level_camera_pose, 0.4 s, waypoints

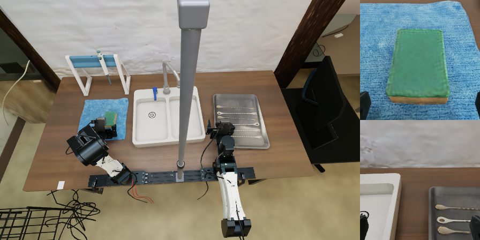R 211 817 435, -3 11 99, 100 1 2, 95. L -430 948 469, -1 52 86, 100 -2 3, 95. Camera 999, 1 88 48, 100 -1 0
R553704359497511599600501502095 L392737367499552586600498503095

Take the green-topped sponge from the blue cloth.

L391744379501552585600498500096
